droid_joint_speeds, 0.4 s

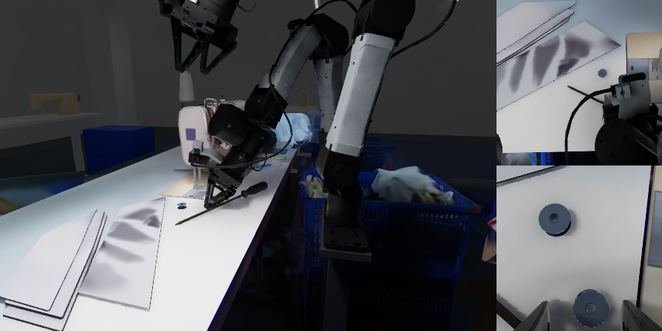R joints 53 105 54 -12 21 37, 290 114 15, 55 11 -83, 18 -98 -1, 46. L joints 13 78 99 -84 6 12, 276 204 305, 46 0 -89, -1 -100 -1, 98. Camera 45 723 265, 24 -94 -25, -97 -25 0

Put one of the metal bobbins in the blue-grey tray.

[0.00, 0.00, 0.02, -0.03, 0.00, 0.00, 0.54, 0.00, 0.00, 0.00, 0.00, 0.00, 0.00, 0.00]
